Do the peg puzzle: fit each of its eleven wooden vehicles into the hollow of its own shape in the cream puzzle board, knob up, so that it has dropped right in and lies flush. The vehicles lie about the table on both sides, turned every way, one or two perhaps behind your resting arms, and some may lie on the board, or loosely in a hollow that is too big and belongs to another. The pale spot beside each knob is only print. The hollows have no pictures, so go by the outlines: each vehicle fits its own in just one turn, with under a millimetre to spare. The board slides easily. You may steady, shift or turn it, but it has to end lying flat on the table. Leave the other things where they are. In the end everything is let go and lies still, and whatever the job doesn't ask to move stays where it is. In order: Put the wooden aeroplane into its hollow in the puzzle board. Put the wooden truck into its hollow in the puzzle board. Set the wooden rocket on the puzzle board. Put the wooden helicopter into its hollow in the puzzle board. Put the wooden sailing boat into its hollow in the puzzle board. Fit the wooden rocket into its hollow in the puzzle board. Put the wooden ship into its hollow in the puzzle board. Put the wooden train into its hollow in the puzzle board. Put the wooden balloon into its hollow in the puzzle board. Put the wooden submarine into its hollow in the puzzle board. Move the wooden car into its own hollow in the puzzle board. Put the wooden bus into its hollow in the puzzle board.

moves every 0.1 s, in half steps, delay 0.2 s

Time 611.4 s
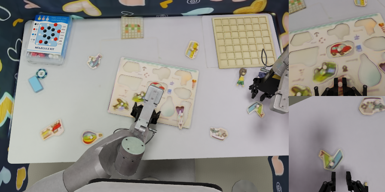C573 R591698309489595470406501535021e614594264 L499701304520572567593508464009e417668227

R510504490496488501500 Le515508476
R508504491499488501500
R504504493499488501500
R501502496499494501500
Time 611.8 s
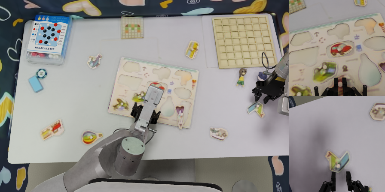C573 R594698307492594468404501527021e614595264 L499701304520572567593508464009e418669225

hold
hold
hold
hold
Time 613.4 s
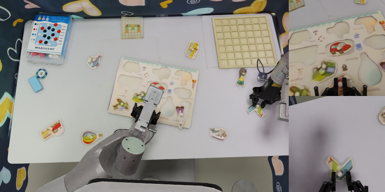C573 R594705304492594467403500523022e614598264 L500703304520572566593508464009e419669223

R501510496500502500495 L501504496
R500506497500502500495 L503504494
R501502499500502500495 L501506496
R503502500500500500495 L500506497e508502491
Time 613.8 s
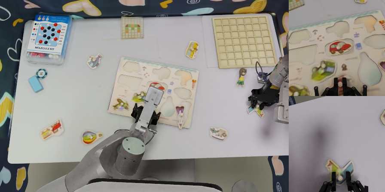C573 R594707303492594466403500523019e614599264 L500703303520572566593508464009e420669222

R503500500500500500495e497490506 L500508497e508502491
R501500499501500499495e497488506 L499510496
R504500501500500497495 L499512496
R500500500500500500495 L499514493
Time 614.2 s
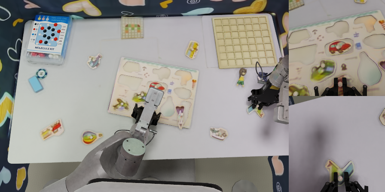C573 R594707303492594467403500524013e614599264 L500704303520572567593508464009e420670221

R501500499500500500495 L499512493
R500500497500500500495 L499510493
R501500499500500500495 L500508494
R500500500500500500508 L500508494
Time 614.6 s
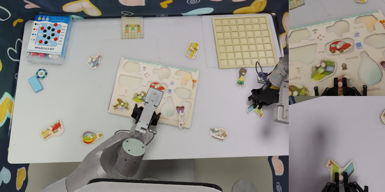C573 R594707303492594467403500523009e614598264 L500704303520572567593508464009e420670221

L500508494
L500508494
L499508496
L500506497
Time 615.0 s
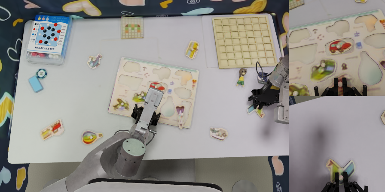C573 R594707303492594467403500523009e614598264 L500704303520572567593508464009e420670221

hold
hold
R500482500500500500490 L499504499499500501514
R500464500 L499504499499500501514
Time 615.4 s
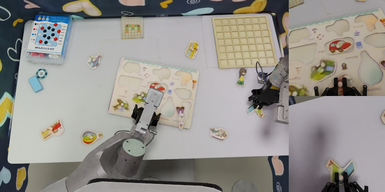C573 R594707303492594467403500523009e614598264 L500705303520572566593508464009e420670221

R489458509501512499492 L500484500499498501510
R476462516503522497492 L501470499
R460468523503522497492 L504444501499500493500
R451470527504518499492 L501422507497500486500
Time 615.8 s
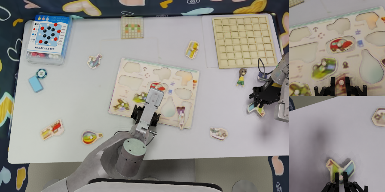C573 R592701304491594467404501529009e614594264 L499704302518574565593509464021e421670220

R445472527503514497492e490492513 L500414508497498483500
R466482517501508499492e493498507 L499440510500496489500
R456488521501510501492 L499472507503496494500
R444490526501516499492 L499490504
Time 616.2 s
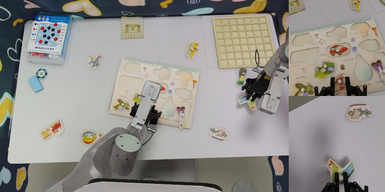C573 R583695308488595470409502541009e613591265 L500692302524574563593501463022e425671219

R439488530501516499492 L499492504
R435488531501516499492 L499494504
R434492533503518497492 L499494504
R436494533503514497492 L499494504
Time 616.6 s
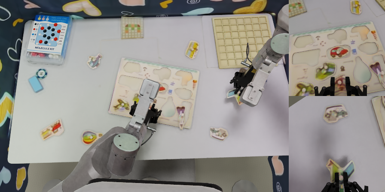C573 R573694313486595472415502552009e609590269 L500691302525574563593500464022e426671218

R435498531501514499492 L499494504
R434500533501518499492 L500496503e493498513
R435502528501516499492 Le493498513
R435506528501516499492
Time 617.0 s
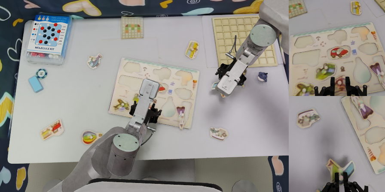C573 R560693319484596476422503563009e603590275 L500690302525573563593500464022e425671218

R432508531501516499492e452502534
R434508530501516499492e451500533
R444512528500516497492
R451514524500516497492
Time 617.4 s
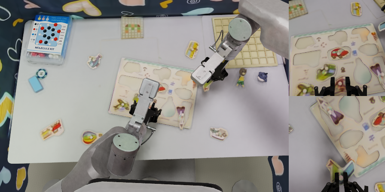C573 R547694325482596479431503572009e595592281 L500690303524573564593500464022e425671219

R455516520501514499492
R465510513500508500492
R475510509500512500492
R477512509500516500492
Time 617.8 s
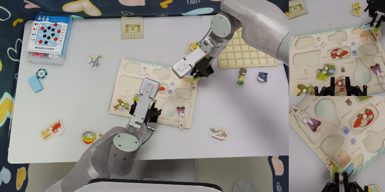C573 R538697330482597481439504579009e588593285 L500690302525573564593500464022e425671219

R479512507500514500492
R483510506500510500492
R489510503
R493512501e489502506
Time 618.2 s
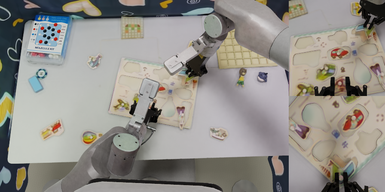C573 R535699332481597483447505585009e586595286 L500690302525573564593500464022e425671220

R494514500e489502506 Le493498510
R500516500 Le493498510
R500510500
R500506497
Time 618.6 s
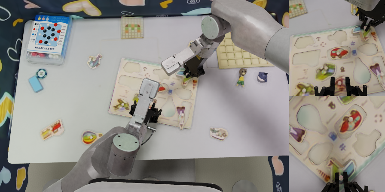C573 R534701332481597484449504586009e584596287 L500690302525573564593500464022e424671220

hold
hold
hold
hold
hold
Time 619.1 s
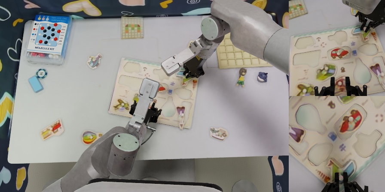C573 R534702332481597483449504586009e584596287 L500690302525573564593500464022e424671221

R503506506500500500508
R506512511
R506510508
R501508501
R500508500
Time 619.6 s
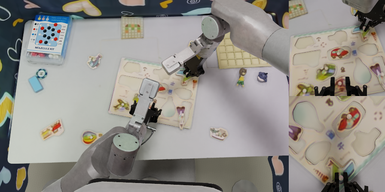C573 R534703334480597484449504586009e583597287 L500690302525573564593500464022e424671221

R499508499
R499506499
R497502500
R496502499
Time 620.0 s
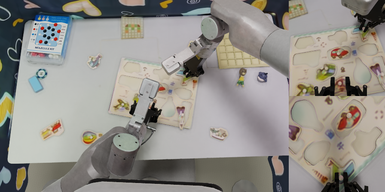C573 R534705334480597483449504586009e582598288 L500690302525573564593500464022e424671221

R496504499
R499506499
R499508499
R500506500
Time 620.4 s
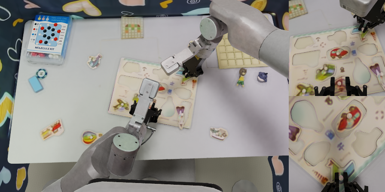C573 R533705334480597483448504586009e582599288 L500690302525573564593500464022e424671221

R500506497
R501508496
R501506496
R501506496
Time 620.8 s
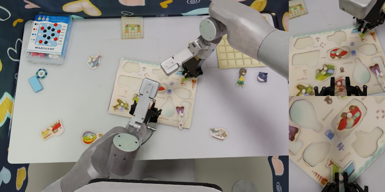C573 R533706334480597484449504586009e581599288 L500690302525573564593500464022e424671221

R501506496
R501504496
R501504496
R501506496
R501506496
R501504496
R501504496499500501514
R501506496497500500513
R503504497499500499510
